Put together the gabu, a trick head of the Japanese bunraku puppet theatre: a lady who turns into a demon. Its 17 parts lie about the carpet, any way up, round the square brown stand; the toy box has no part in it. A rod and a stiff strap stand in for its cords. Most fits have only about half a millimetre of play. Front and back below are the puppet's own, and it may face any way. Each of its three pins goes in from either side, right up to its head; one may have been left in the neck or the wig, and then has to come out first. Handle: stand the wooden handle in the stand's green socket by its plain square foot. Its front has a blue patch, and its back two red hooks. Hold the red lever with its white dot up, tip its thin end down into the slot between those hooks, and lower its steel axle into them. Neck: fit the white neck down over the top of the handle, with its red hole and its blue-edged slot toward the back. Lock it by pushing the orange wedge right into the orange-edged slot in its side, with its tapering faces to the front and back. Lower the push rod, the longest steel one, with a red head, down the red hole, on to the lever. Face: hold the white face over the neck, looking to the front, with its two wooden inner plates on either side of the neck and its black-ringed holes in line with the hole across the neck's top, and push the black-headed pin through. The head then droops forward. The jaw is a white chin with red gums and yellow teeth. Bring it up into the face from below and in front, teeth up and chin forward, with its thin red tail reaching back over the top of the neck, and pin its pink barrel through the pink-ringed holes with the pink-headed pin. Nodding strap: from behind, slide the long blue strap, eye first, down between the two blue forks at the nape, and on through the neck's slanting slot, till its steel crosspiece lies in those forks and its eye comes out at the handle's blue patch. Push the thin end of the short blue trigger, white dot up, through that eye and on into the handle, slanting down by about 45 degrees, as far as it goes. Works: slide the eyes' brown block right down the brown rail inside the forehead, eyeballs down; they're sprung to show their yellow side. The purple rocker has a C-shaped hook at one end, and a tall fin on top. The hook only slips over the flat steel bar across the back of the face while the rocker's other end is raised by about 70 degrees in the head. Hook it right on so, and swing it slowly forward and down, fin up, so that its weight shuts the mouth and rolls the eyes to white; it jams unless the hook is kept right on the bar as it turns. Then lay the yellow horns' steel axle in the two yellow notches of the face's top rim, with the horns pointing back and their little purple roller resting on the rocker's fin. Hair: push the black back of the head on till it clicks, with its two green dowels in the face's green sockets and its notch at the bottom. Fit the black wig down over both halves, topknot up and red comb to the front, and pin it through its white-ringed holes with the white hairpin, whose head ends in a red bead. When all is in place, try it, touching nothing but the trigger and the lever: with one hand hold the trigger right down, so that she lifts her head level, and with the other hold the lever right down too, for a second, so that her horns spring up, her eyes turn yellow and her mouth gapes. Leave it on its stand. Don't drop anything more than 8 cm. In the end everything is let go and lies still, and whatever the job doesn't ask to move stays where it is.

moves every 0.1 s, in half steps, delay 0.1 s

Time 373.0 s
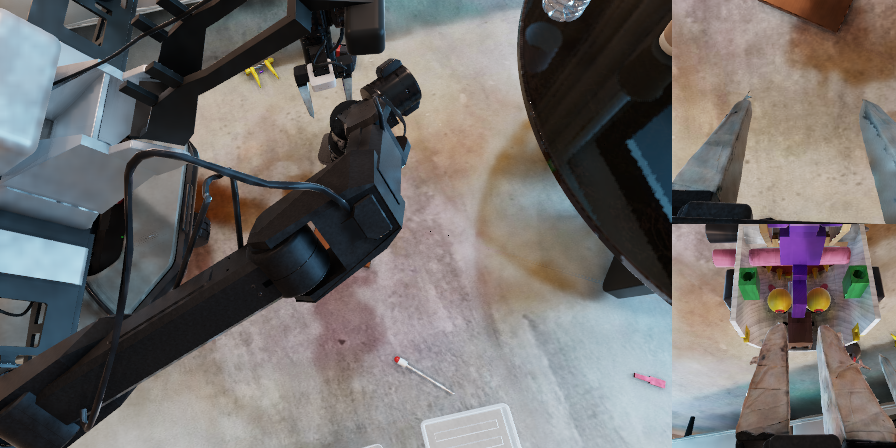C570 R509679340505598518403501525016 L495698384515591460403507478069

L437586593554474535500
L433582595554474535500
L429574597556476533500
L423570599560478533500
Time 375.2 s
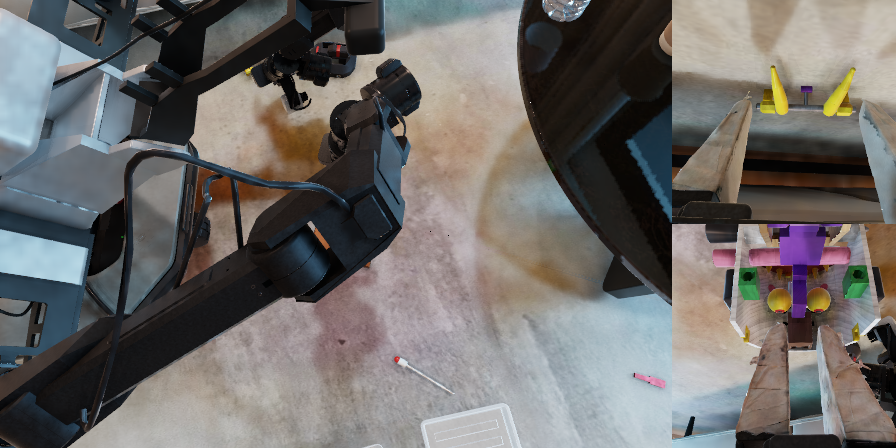C570 R509679340505598518403501525016 L458738436473585546415501448069

L480528522494498498500
L486522516
L496516508
L500512504
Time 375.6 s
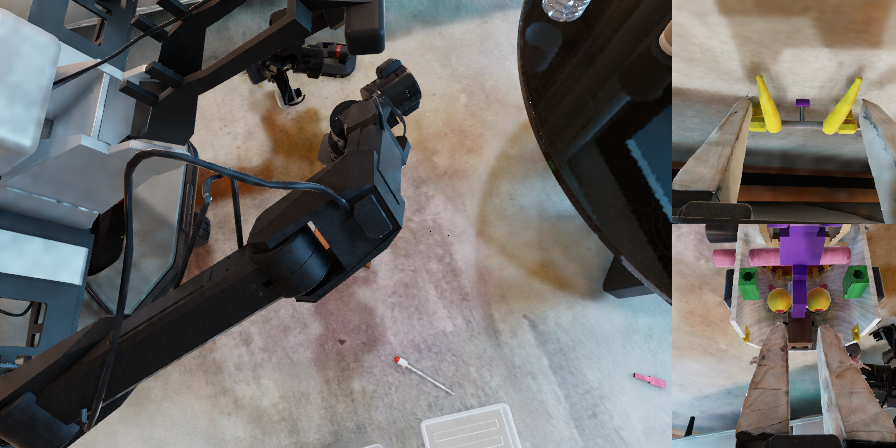C570 R509679340505598518403501525016 L455743439473586543415500447069

L498506502500500500460
L498502500500500500460
L498500500500500500460
L500500500500500500460
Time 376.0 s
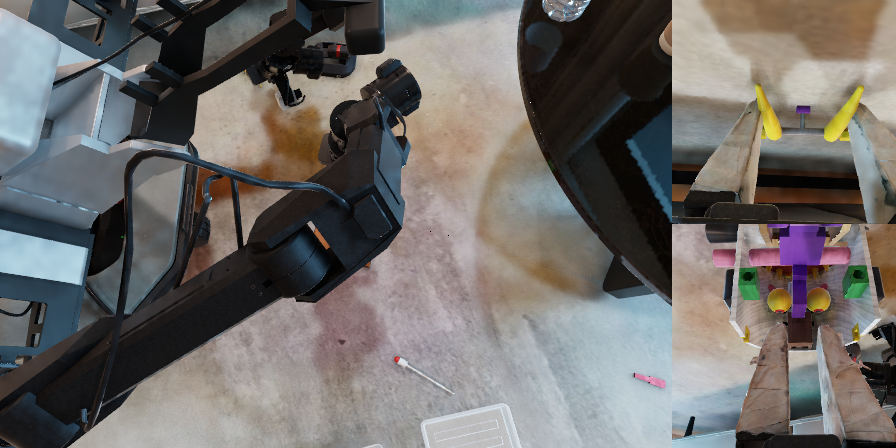C570 R509679340505598518403501525016 L455744439473586543415500447054

L500500500500500500460
L500500500500500500460
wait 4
R490504494500498502500 L500484500
R480506490500494502500 L500468500
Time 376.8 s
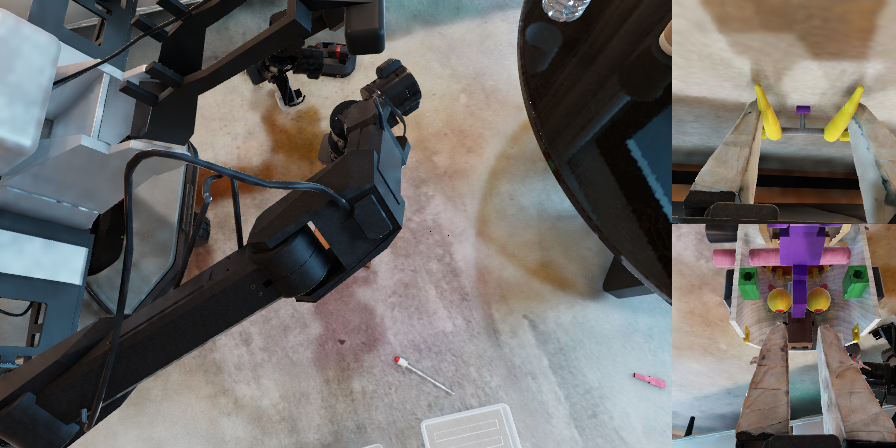C570 R508680340505598517403500525016 L455743439473586543415500447054

R460510472504488506500 L514446478496506502490
R446512457506486508500 L532432456492512502490
R435510427512482512500 L549426421486518502490
R429508411520478516500 L557422401482524502490
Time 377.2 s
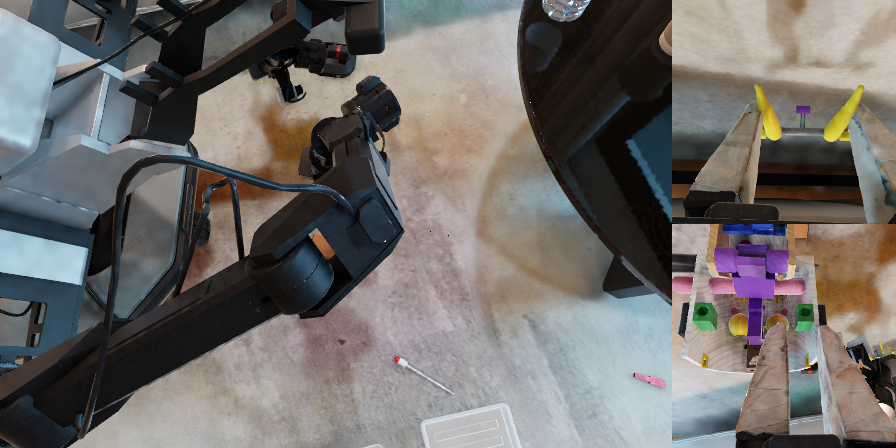C570 R496683334496597523401493513016 L459731432474588540412496453054

R461492400534482512540 L561422391480526500490
R493476406548484507540 L561422389480526498490
R545462423554490495540 L563422389480528498490
R579456441556494489521 L563422389480528496490
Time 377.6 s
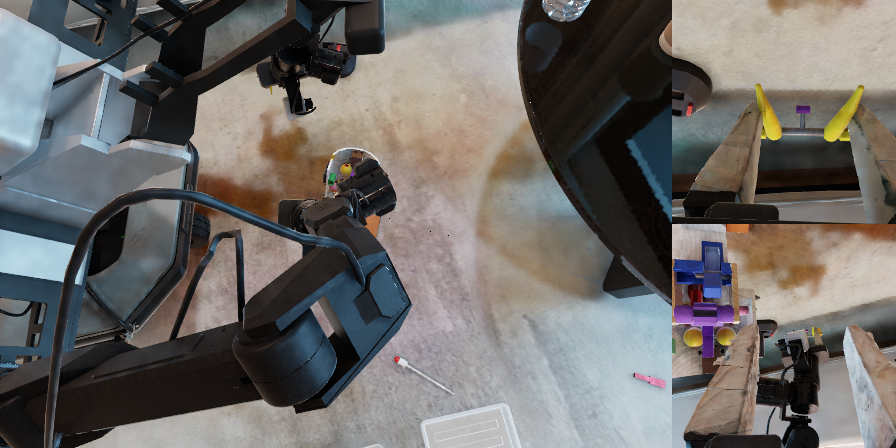C570 R491679318483584552401485492062 L470716411480592532405490471054

R584466457548496487508 L567424389478526494490
R578478461540496488500 L571424389478526494490
R552488469530496494500 L571422393480524492490
R534502474518498498500 L573422391478524490490
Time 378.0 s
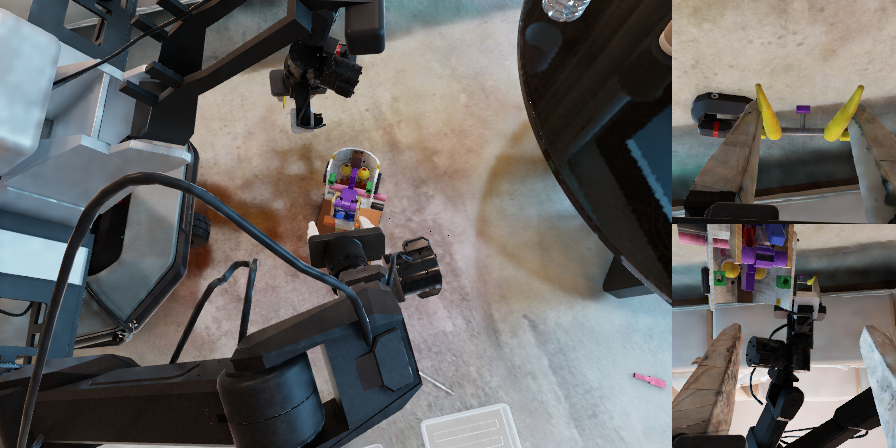C570 R504672312485564575401496484069 L482702391487597522401489489054

R514506484512498502500 L571420393478522492490
R508508488508500502500 L571418395478520492490
R504506492 L571414397478520492490
R504504494502500500500 L569412397478520492490
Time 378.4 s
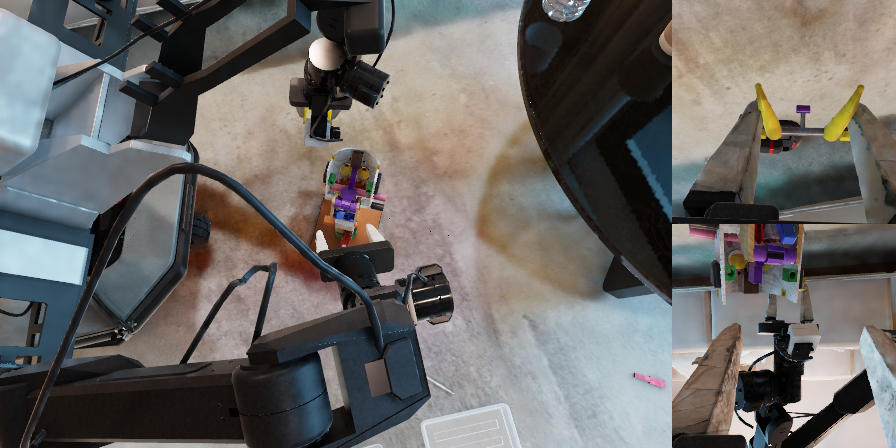C570 R505673310483559579402495482069 L494688373493599511400492504054

R504500496 L565414395478520492490
R506500496 L559416395478520492490
R508500498 L547432401480518494490
R508500498 L533450408480516498490
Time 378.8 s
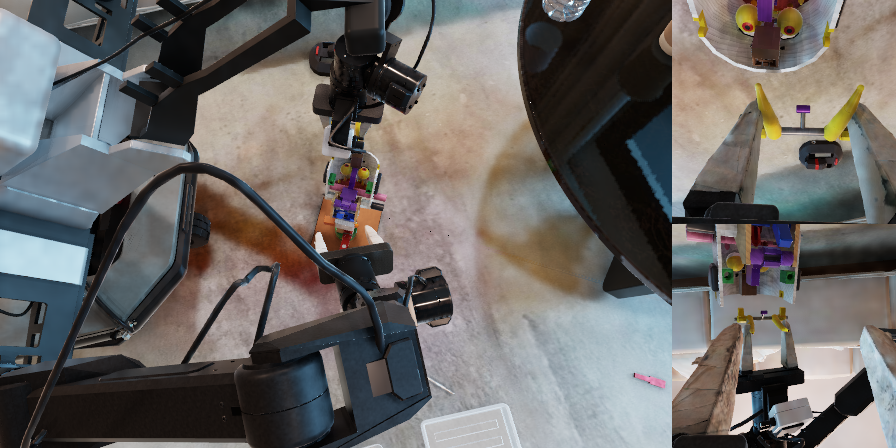C570 R505673310482558579402495482069 L507671351498600496402499520054

R504500498 L513492438488510500490
L500526464496504500490
L494532484
L498524490
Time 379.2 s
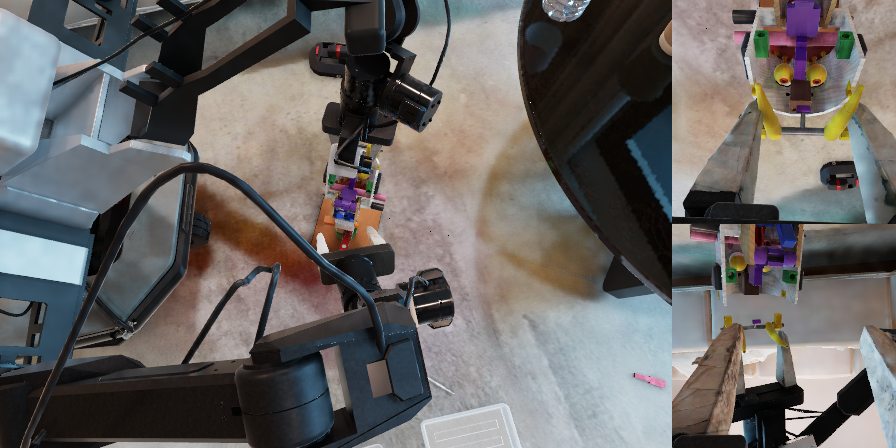C570 R505674309482558579402495482069 L508672342498600491403500525054

L502514496
L506506496
L504502500
hold
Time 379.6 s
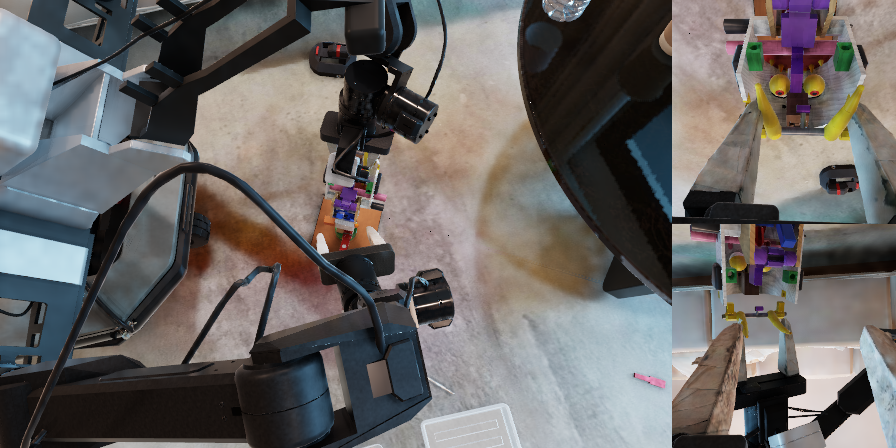C570 R505674309482558579402495482069 L508674342498600491403500525054

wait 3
L502506498
L502514496502500498490
L500518494
L496518492
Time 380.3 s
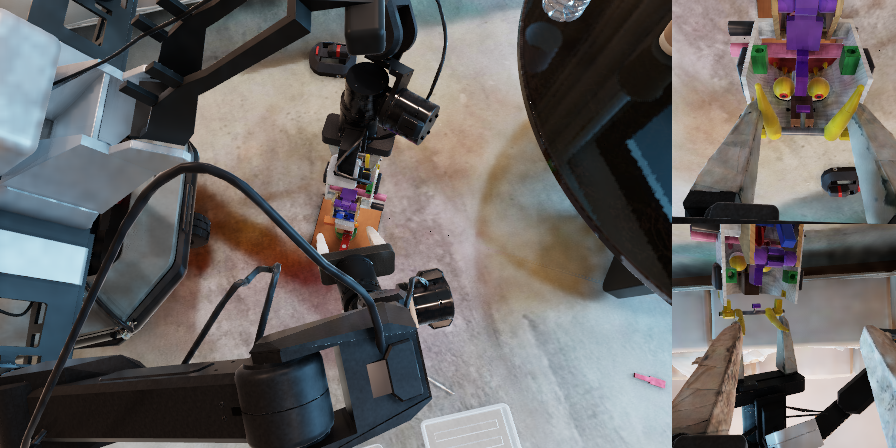C570 R505674309482558579402495482069 L509676341498600491403501525054

L498512496
L500508498
hold
hold
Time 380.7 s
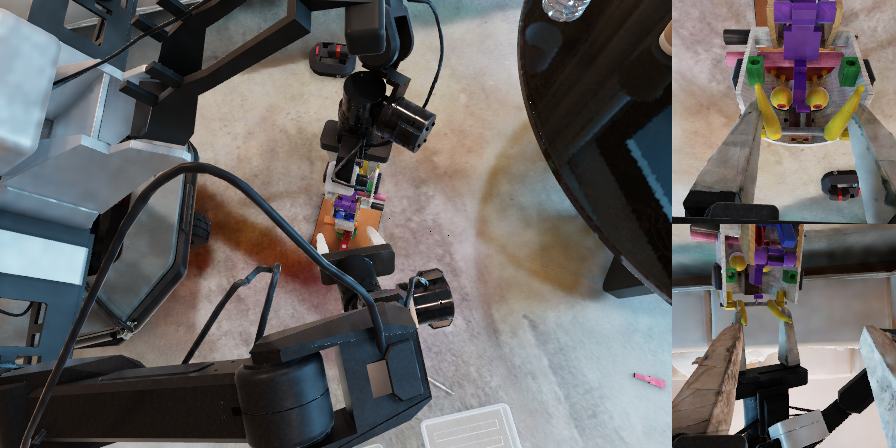C570 R505674309482558579402495482069 L508678340498600492403501525054

hold
hold
L500500502
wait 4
L500498502498500500490
hold
hold
hold
